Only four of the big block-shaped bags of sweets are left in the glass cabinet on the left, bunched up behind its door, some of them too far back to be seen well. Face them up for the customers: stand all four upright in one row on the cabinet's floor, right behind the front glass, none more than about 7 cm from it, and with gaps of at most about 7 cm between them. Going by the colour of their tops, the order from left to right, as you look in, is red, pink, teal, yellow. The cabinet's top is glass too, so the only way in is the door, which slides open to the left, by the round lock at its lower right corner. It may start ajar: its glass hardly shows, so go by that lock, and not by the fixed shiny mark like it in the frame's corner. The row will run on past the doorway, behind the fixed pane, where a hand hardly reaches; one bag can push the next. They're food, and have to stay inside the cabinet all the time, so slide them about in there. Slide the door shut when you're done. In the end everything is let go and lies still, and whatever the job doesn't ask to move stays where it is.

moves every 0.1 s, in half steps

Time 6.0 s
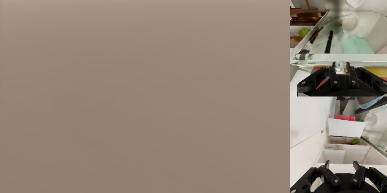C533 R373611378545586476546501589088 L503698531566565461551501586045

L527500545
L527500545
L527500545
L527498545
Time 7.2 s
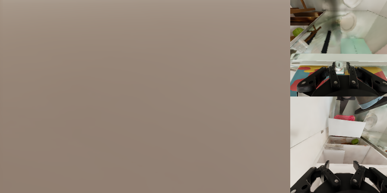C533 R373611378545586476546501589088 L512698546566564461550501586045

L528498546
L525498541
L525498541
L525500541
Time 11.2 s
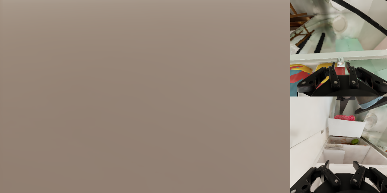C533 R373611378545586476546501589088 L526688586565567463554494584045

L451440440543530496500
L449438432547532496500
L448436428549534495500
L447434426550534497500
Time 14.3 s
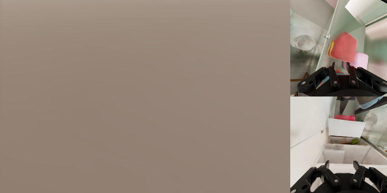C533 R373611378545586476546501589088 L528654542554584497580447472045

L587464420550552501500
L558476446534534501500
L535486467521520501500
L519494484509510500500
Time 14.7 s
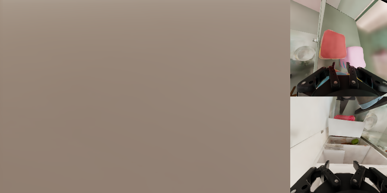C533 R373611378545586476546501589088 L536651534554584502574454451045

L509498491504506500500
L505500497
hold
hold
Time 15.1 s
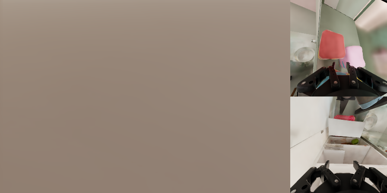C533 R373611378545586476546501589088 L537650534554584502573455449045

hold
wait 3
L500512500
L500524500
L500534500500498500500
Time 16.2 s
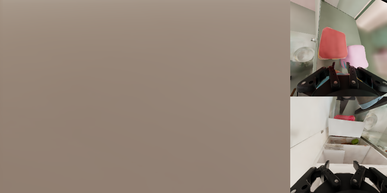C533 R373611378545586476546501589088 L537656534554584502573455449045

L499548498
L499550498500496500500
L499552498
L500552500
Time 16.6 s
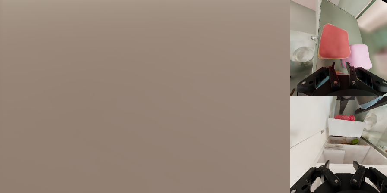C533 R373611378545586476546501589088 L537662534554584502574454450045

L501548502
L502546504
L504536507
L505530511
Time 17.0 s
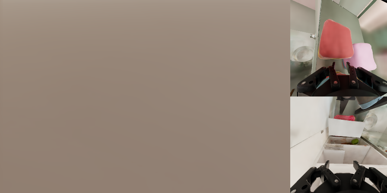C533 R373611378545586476546501589088 L538667534554584503574454450045

L513520520503498501500
L518514527504496500500
L519508528506496499500
L524502533509494500500
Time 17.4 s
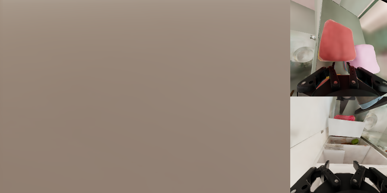C533 R373611378545586476546501589088 L540669536554584504574455451045

L526500534513494498500
L528500537515494499500
L532500540517492498500
L527500536515494499500
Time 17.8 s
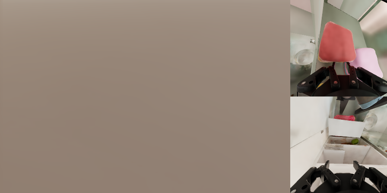C533 R373611378545586476546501589088 L543669540554584510575457450045

L528500537515494499500
L528498537515492499500
L529498539517492498500
L532498540517492498500
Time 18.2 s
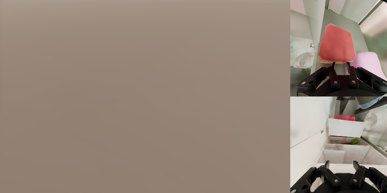C533 R373611378545586476546501589088 L547669545554582518577461450045

L528498537516492496500
L528498537517494498500
L528498537517492498500
L531498538517492498500
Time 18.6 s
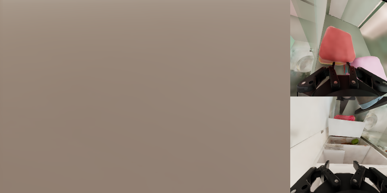C533 R373611378545586476546501589088 L550669549554580524578463449045

L532498540517492498500
L528498537515494499500
L528498537515494499500
L528498537517492498500
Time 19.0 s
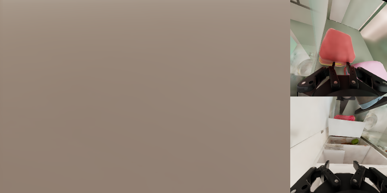C533 R373611378545586476546501589088 L553669553554578531579466449045

L529498539517492498500
L532498540517492498500
L528498537515492499500
L528498537515492499500
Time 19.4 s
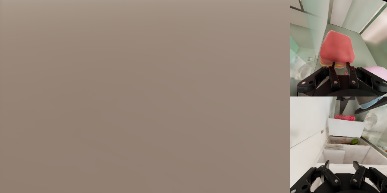C533 R373611378545586476546501589088 L557669557553576538580468450045

L528498537517492498500
L529500539517492498500
L527500536515494499500
L513478509503498501500
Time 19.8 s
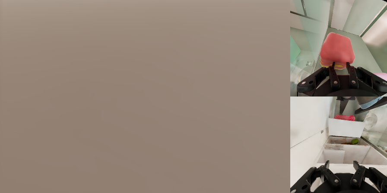C533 R373611378545586476546501589088 L560669561553573544582471450045

L503456483491502505500
L490422449476508510500
L479392423463512512500
L476386418462512513500
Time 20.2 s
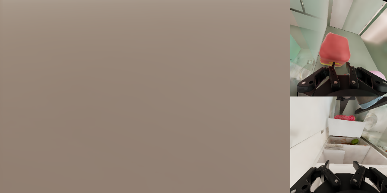C533 R373611378545586476546501589088 L560662557551578537581470450045

L475392421463512512500
L480420443473508509500
L485446463483506506500
L490468480490504503500
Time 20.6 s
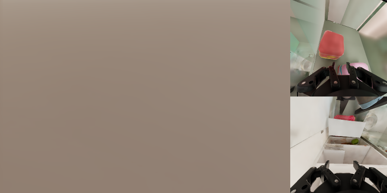C533 R373611378545586476546501589088 L558652549549584525581467451045

L495480489
L497488495
L499492498
L498494501
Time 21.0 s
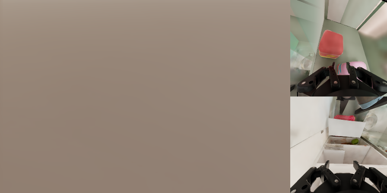C533 R373611378545586476546501589088 L557650548549584523580467451045

hold
hold
hold
hold
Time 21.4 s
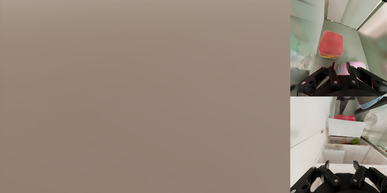C533 R373611378545586476546501589088 L557649548549584523580467451045

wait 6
L503500496500498500500
L510500493495494498500
L518500486489488497500
L530498476484480495500
L541498466476472492500
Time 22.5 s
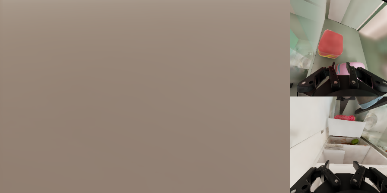C533 R373611378545586476546501589088 L559650547549584523582464456045

L552496458470466490500
L563496448462458488500
L571496441457452486500
L577498436451446487500
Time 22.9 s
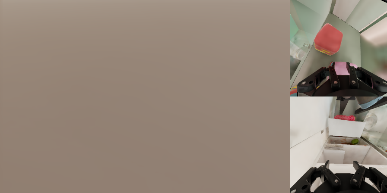C533 R373611378545586476546501589088 L566649542550585519586455476045

L584500430446440487500
L585500425444436486500
L586502422440432488500
L585504421438430489500
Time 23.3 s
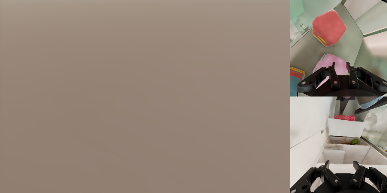C533 R373611378545586476546501589088 L576649534551585512585448510045

L583506420437430492500
L580506419437430492500
L576508421438430493500
L571510423439432495500
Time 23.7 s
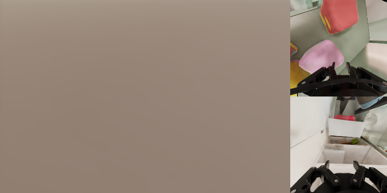C533 R373611378545586476546501589088 L586650524552586505575452547045

L564510427440434497500
L558512430444438500500
L550512436446442500500
L544512442452446502500
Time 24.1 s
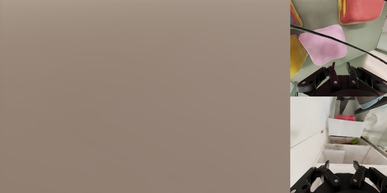C533 R373611378545586476546501589088 L593651516552585499558466574045

L536512448458452501500
L531510455465460502500
L524508463471468501500
L518506473479478502500
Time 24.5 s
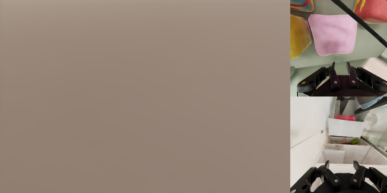C533 R373611378545586476546501589088 L597652511552585495543479588045

L511504481485486501500
L505502488492492502500
L503502492
L502502495
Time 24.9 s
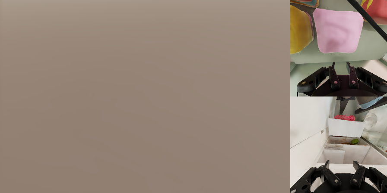C533 R373611378545586476546501589088 L598652510552585493539483590045

L500502496
hold
hold
hold
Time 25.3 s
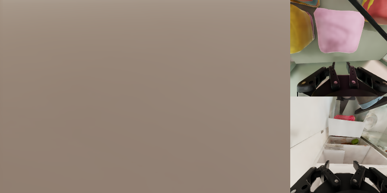C533 R373611378545586476546501589088 L598653509552585493539484591045

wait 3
L503510501
L505522502500498500500
L508534503
L510544502500496500500
L510544502
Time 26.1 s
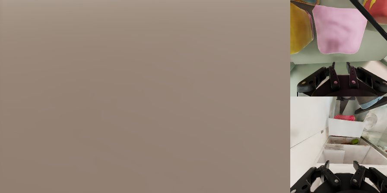C533 R373611378545586476546501589088 L599656509552585493539484591045

L508546503500494500500
L508546503500494500500
L508548503500494500500
L506548504500494500500
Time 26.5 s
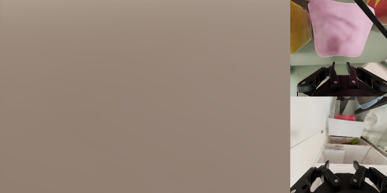C533 R373611378545586476546501589088 L600661509552585494537484592045

L496540506
L486532512
L475522517
L467506524
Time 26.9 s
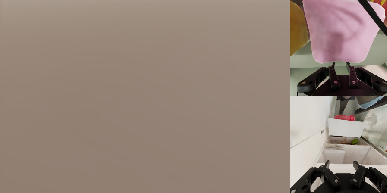C533 R373611378545586476546501589088 L599666510552585495536484592045

L463498528
L460498532499500498500
L469498527
L469498527
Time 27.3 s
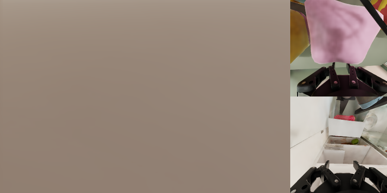C533 R373611378545586476546501589088 L594666513552585495535484592045

L469498527
L465498529499500498500
L462498531
L464498530
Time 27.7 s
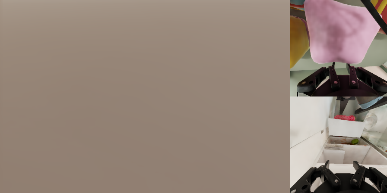C533 R373611378545586476546501589088 L590666516553585494536484592045

L462498531
L462498531499502498500
L461500533
L459500534
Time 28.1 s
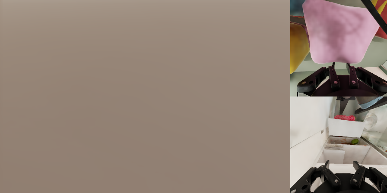C533 R373611378545586476546501589088 L586666519553584494536484592045

L464500532
L462500531499500498500
L462500531
L460498532
